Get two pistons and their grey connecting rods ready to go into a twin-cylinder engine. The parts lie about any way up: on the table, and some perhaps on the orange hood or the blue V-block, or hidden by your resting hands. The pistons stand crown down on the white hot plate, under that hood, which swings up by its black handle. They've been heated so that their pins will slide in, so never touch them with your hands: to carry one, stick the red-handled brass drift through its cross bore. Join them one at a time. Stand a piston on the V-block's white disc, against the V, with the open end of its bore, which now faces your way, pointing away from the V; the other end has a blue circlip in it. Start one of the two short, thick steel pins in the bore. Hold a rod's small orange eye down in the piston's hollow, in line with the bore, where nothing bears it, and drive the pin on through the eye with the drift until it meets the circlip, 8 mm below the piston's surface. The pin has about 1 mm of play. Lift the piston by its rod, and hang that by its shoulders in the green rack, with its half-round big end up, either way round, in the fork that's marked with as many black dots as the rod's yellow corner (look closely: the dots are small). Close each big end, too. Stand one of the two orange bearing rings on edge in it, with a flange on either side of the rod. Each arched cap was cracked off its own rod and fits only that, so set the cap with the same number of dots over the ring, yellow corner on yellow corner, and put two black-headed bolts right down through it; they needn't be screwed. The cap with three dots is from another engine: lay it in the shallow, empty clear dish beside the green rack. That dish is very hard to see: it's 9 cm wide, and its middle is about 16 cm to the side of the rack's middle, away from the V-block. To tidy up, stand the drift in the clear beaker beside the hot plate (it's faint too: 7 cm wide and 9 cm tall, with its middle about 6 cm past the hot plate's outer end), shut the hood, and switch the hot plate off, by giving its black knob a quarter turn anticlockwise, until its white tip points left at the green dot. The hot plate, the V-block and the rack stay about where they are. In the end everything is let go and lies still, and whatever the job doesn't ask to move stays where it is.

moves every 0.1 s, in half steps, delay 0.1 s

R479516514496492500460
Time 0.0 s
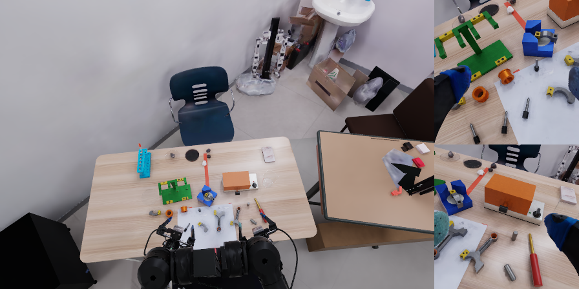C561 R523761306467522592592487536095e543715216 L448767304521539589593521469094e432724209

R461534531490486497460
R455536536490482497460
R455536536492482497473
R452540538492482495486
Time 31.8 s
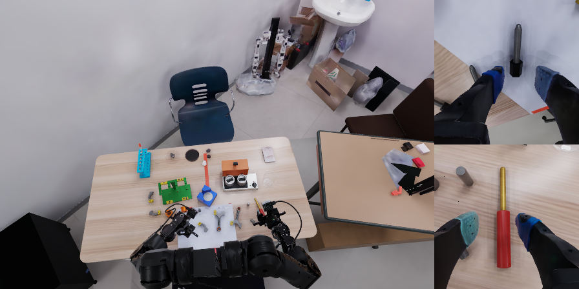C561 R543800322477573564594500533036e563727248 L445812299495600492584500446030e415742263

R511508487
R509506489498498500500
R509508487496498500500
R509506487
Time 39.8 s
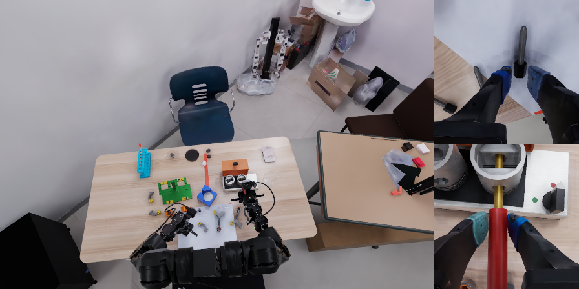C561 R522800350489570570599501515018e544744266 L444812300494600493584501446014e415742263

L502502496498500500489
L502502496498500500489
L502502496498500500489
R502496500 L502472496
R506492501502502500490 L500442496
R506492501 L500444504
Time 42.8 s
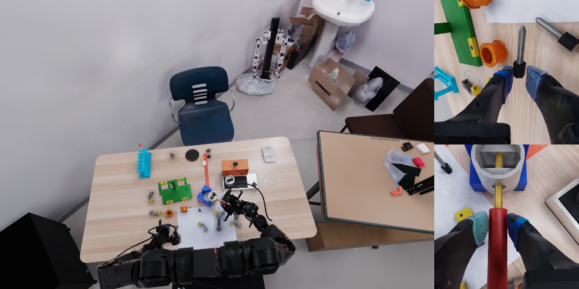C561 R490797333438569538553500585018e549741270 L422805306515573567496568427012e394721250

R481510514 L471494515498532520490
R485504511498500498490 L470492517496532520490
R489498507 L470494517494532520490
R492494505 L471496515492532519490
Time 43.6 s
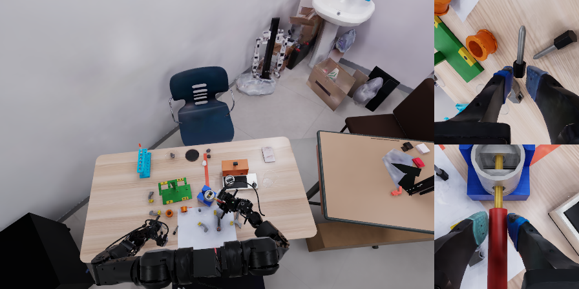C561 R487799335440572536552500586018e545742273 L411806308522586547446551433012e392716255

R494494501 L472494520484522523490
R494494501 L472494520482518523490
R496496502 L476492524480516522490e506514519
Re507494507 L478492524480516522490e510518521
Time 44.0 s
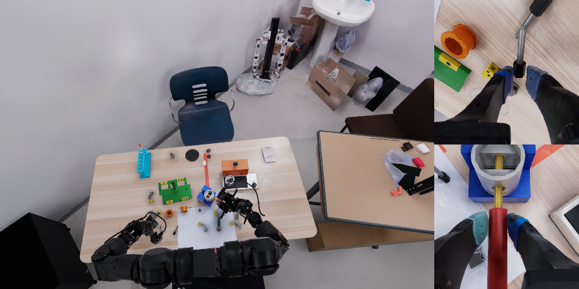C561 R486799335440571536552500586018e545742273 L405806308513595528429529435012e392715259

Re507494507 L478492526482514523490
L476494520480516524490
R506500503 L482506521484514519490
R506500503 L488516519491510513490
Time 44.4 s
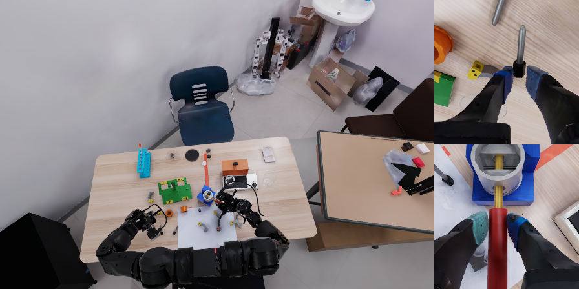C561 R485799335439570536551501586018e545742274 L400806310499599511419506441012e394718264

R504500502 L493514513495504510490
L497512510
L501510510
L501512508
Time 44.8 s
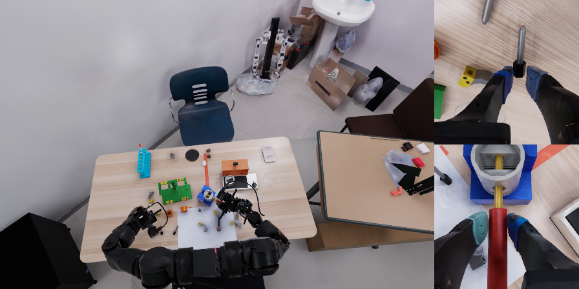C561 R486799335439570536551500586018e545742274 L398809310494600506418499442012e396721268

L501514508
L501514508504504500490
L501514506
L502510504
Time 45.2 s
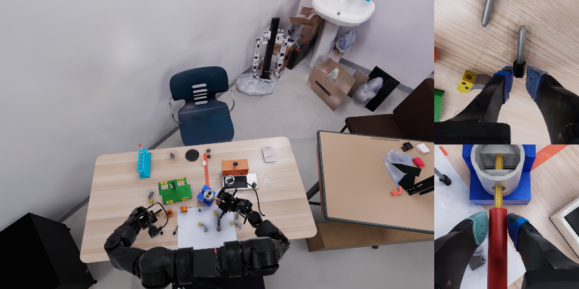C561 R486798335439570536552500586018e545742274 L398812311495600506418499443012e397722269

L503504506
L503502506
L503502506
L503502506
L503502506
L503502506
L503502506
L503502506
L503502506
L503502506
L503502506
L503502506
L503502506
R494502501 L503502506
R490504505502500502490 L503502506
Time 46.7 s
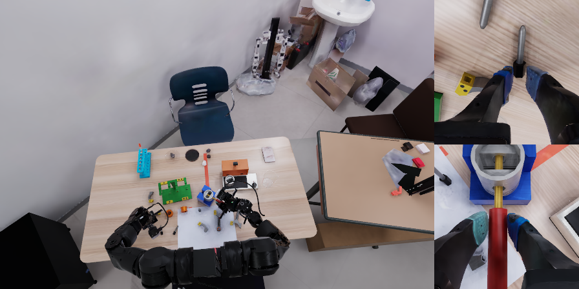C561 R486799335439570536552500586018e545742274 L398812311495600506418499443012e398723269

R490504505 L503502506
R490508501 L503502506
R494512501 L503502506
R496512500 L503502506
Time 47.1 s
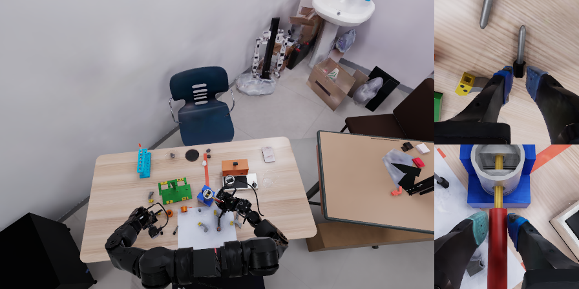C561 R485800336438569537552500585018e544742275 L398812311495600506418499443012e398723269

R498508498 L503502506
R498504498 L503502506
R498504498 L503502506
R498504498 L503502506
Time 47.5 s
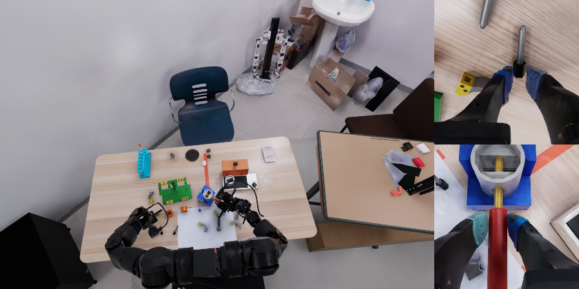C561 R484800336438569538552500585018e544742275 L398812311495600506418499443012e398723269

R498504496 L503502506
R500504496 L503502506
R500504496 L503502506
R500504496 L503502506
R500504496 L503502506
L503502506
L503502506
L503502506
L503502506
L503502506502502500517
L503502506502502500517
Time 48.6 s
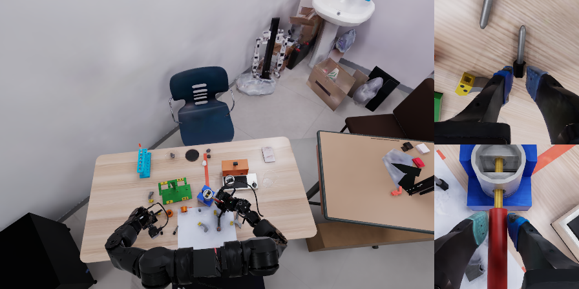C561 R484800336438569538552500586018e543743275 L398812311495600506418499443013e398723269

L503502506502502500514
L511502507
L512502505
L512502505
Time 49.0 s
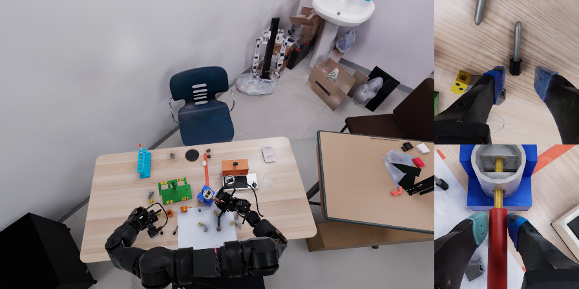C561 R484800336438569538552500586018e543743275 L397812311494600506418498443028e397722269

L512502505
R508500499 L512472503502502496500
R516500495498500498490 L510442503502500496500
R516500495 L502440502502496498500
R523498490 L511464507511490485500
R530498483 L526484502514486473500
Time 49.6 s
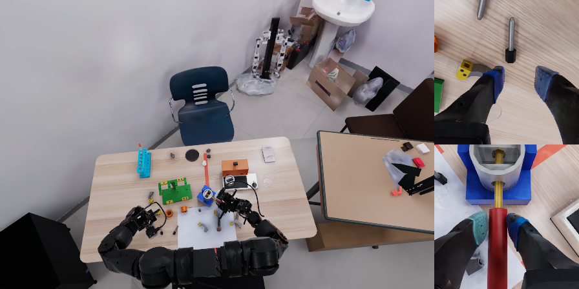C561 R486801335439570537552500586018e545742274 L398805310497600506419501441029e394718266

R540500479 L515492491514482473500
R544498478 L515494491515480471500
R554496479500504500490 L513496491515480471500
R562494479500506500490 L515496493514480473500
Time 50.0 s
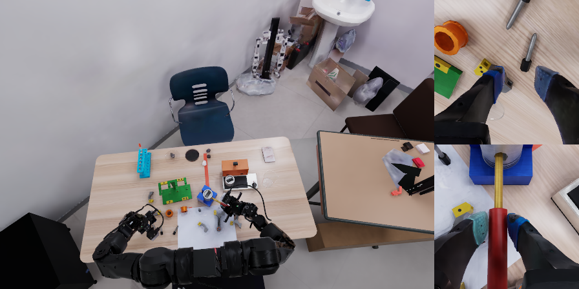C561 R493801331439570537552500586018e550740271 L403804308517597517431524432029e392716260

R567482490500512498490 L509496493510480479500
R568472500500518498490 L507496495508482483500
R568470506500520498490 L506496499509484485500
R572476504500520498490 L506496499507482485500
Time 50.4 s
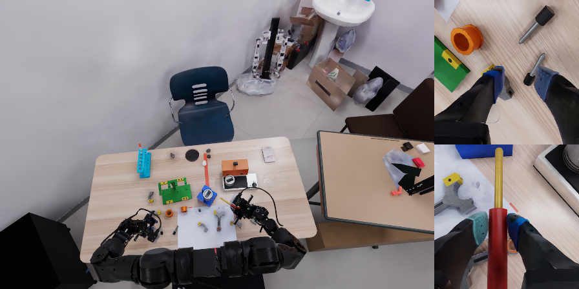C561 R506798328443571541559501581018e558734265 L407803306530592526445539426029e392715257

R574482506500522498490 L508496497505480486500
R576486507500522496490 L508494499507480487500
R574490506502522496490 L510494497505482486500
R576500507500522496490 L510496497503482486500
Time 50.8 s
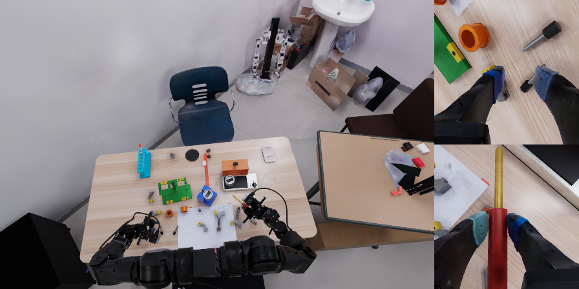C561 R521796329452573548571500570018e564729261 L409803305536587534461547421029e391715254

R576506505498522498490 L510494499505480486500
R554502505500516498490 L506494501505486492500
R552512507500516496490 L508496499503486492500
R560524507500518498490 L510494501505480488500
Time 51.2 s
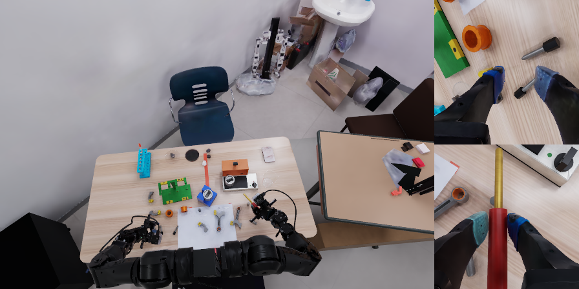C561 R533797329459574553579500561018e566726260 L411803304538583540475551417029e391715253

R570530508500520498490 L510494497503480486500
R556540505500518500490 L512494495501476486500
R548550506500516498490 L514494497501472484500
R530534505500510498490 L512496497501482490500
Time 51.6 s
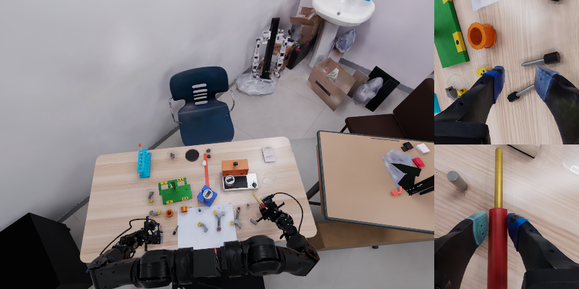C561 R545804330467575558586498551018e564728260 L413803303539579548495553416029e392715251

R512524503 L512496497499480490500
R501520506 L516492499499470486500
R500518504 L519494494495468486500
R502514502 L519496492493468485500
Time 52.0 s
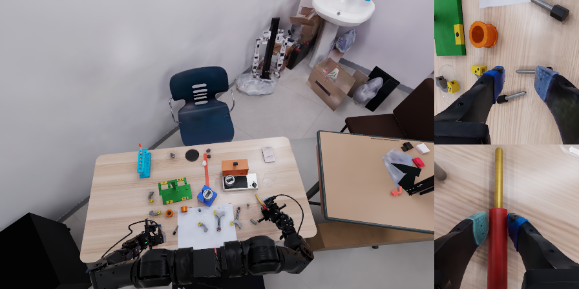C561 R547810330470575559588498548018e561732261 L416803301536577553516551416029e392715249

R501504506 L520494496493466485500
R499500506 L522496496491466485500
L524494496491468485500e506506482
L522494496491466485500e506506480
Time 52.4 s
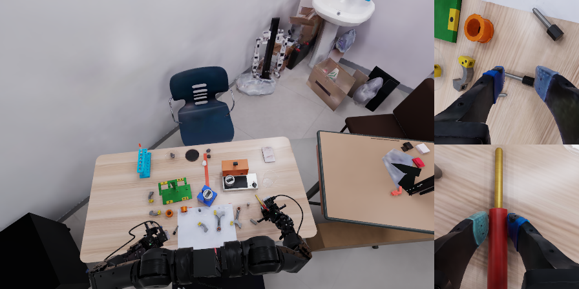C561 R547811330470575559588498548018e560733262 L419803299530577556542543420029e392715247

L523494494487466485500
L523496492485468487500
L522494496485470487500
L524494496483470486500
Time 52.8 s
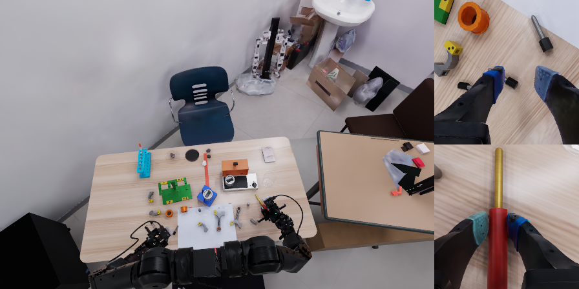C561 R547811330470575559588498548018e560733262 L422803297523581554564530429029e393715244

L522494498483470486500
L522492498483472486500
L514494501491484493500
L516492503493484493500
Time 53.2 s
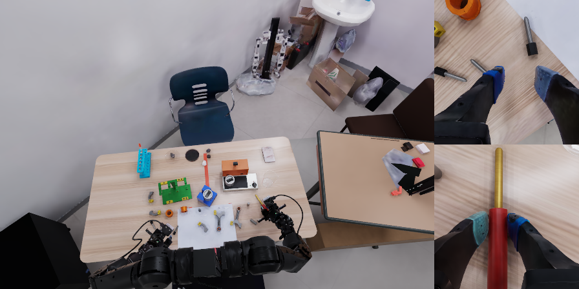C561 R547811330470575559588498548018e560733262 L425803295519586547579516440029e393716244

L516494501485476489500
L516492503491482491500
L514492505493484493500
L518494502487478491500
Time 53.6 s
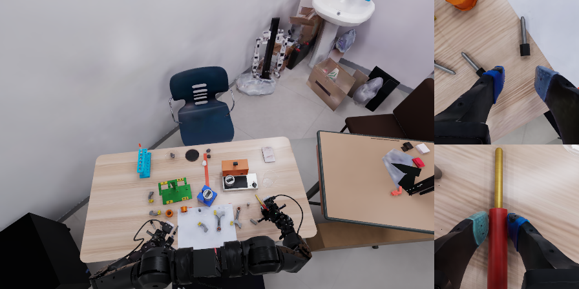C561 R547811330470575559588498548018e560733262 L427803294517589542587507451029e393717244

L516492503491482491500
L511490509499492494500
L505492510
L503494508
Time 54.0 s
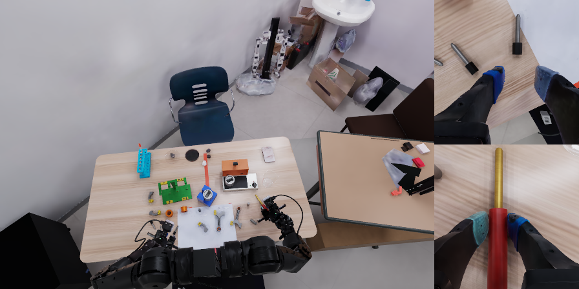C561 R547811330470575559588498548018e560733262 L429803293517591538591500459029e394718243

L503494508
L503494508
L503494508
L503496506
L502498504
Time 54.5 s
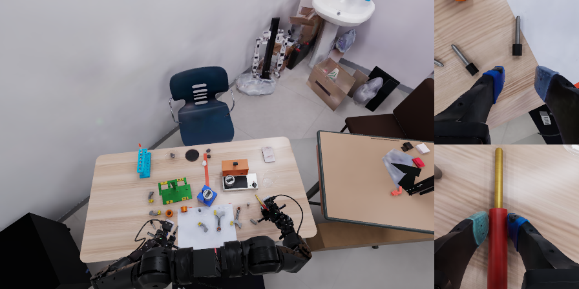C561 R547811330470575559588498548018e560733262 L429802293517591538591500460029e394718243

hold
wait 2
R500500500500500500519
R500500500500500500519
R500500500500500500515
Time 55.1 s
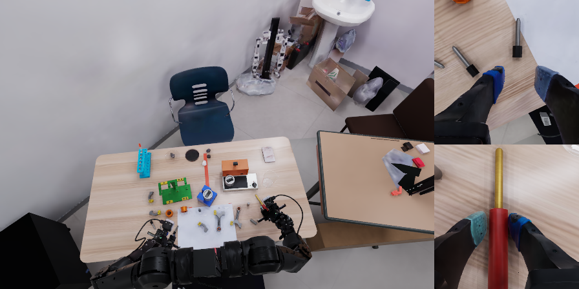C561 R547811330469575559588498548027e560733262 L429802294517591538591500460029e394718243

hold
hold
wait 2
R509474487 L504516504
R518448474498500498500 L507532509
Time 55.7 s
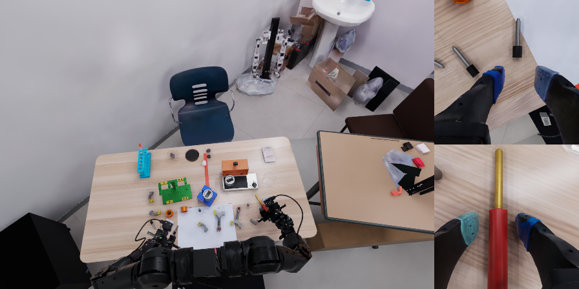C561 R547811330469574559588499548036e561732262 L430802294517591539592500460029e394719243

R520454478 L500530504500502502500
R492474495487498489500 L500530502
R474486502473496484500 L501536508
R459480514471494485500 L503532508
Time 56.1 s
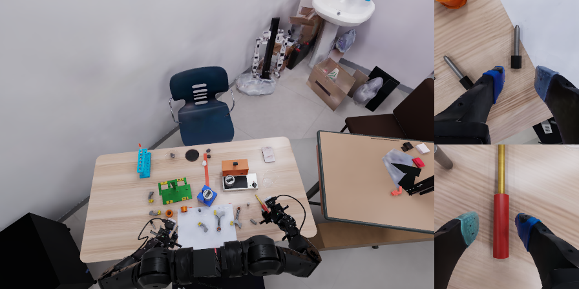C561 R548805326473581552587498549036e565726259 L431808296518590539591499459029e397724244

R462480521471496483500 L498524504
R460482519471496483500 L496516502
R458484518471494483500 L498512500
R462484519472494481500 L498506498
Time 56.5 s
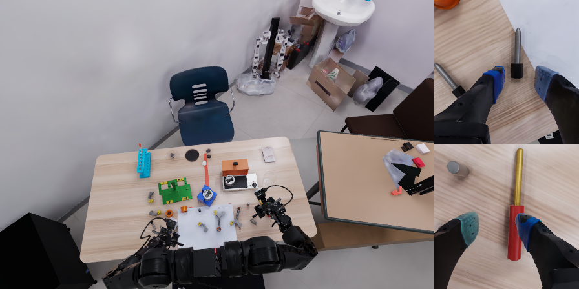C561 R541802328484594530585498552036e563729266 L431812297517591538592499460029e399727245

R466484519472496481500 L498504498
R468484517472496481500 L498504498
R470486517470496479500 L498502498
R471488515472498481500 L498502496
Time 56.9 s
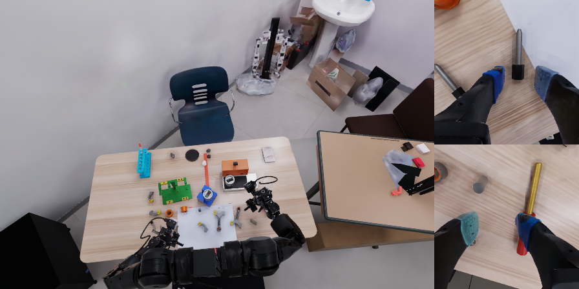C561 R534799330496600508583499556036e556733278 L431812298517591538592500460029e400728245

R475490514477498486500
R485492509481498488500 L498502498
R492496505489500491500
R494496503491500493500
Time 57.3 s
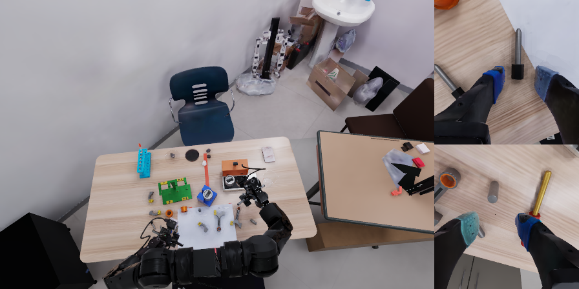C561 R529797333505600492582500558036e547734288 L431812298517591539591500459029e400728245

R494496501487500491500e491482533
R490496505487498491500e487478539
R493494507489498489500
R490494503487500491500
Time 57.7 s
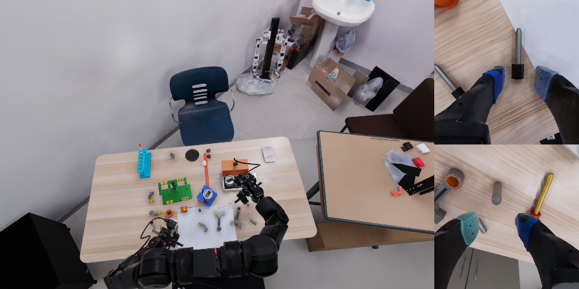C561 R527796333511598484581500559036e544732294 L431812297517591539591500459029e400728245

R494496501490500495500
R500498500
R504500496
R502502496
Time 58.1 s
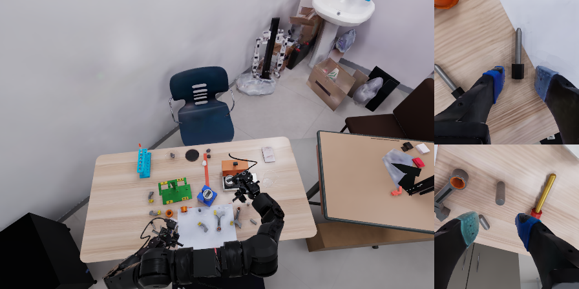C561 R526796334514597480581501559036e541731298 L431812297517591539591500459029e400728245

hold
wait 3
R502518496500500500495
R505532494500500500495
R503526494
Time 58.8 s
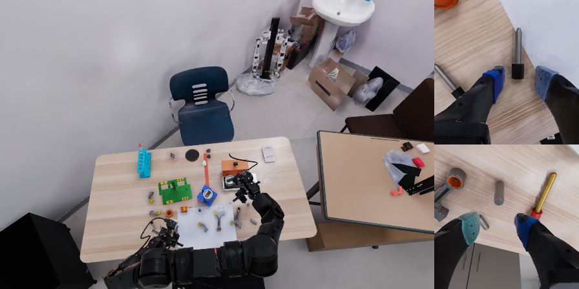C561 R527797334514597479581500558033e541731298 L431812297517591539591500459029e400728245

R503524492
R503524494
R503524490e499494506
R501520492e501492508
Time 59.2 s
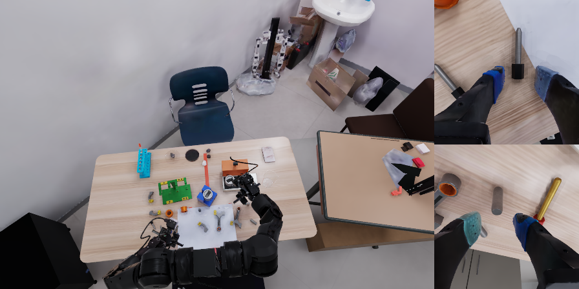C561 R527802332514597479581501559032e540732297 L431812297517591539591500459029e400728245

R506510503
R506508505
R502512500
R502514498
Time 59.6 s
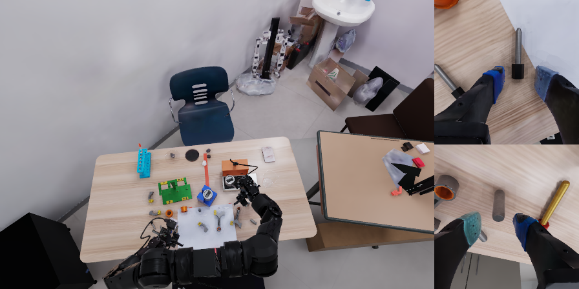C561 R528805331515597479581501559032e540731298 L431812297517591539591500459029e400728245

R498512498
R498508500
R498504498
hold
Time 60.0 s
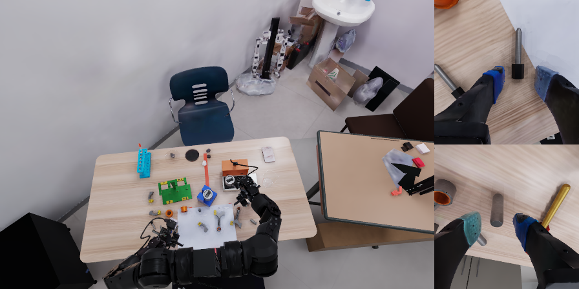C561 R528806332514597479581501558032e539732298 L431812297517591539591500459029e400728245

hold
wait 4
R498500502500500500469 L500500500500500500471
R500500502500500500469 L500500498500500500471
R500500502500500500484 L500500500500500500485
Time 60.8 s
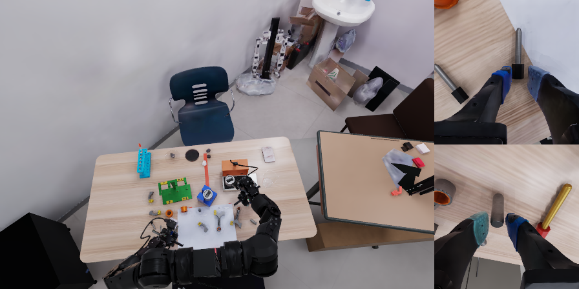C561 R528807331515597479581501558015e539732298 L431812297517591538591500459013e400728245

R498500502500500500488 L500500500500500500489
R498500502500500500488 L500500500500500500489
R498500500500500502488 L500500500500500500489
R502466500 L500468500
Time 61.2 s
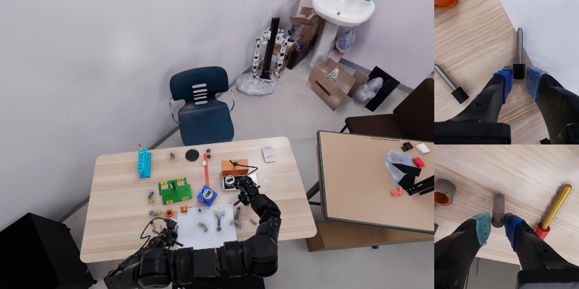C561 R528807331515597479581500559013e539732298 L431812297517591538591500459012e399727245

R504432502502502500490 L498434498
R493448505513500511490 L500448502512512501490
R473478508524496524490 L504478504520524504490
R470496497524494526490 L502496498522528504490
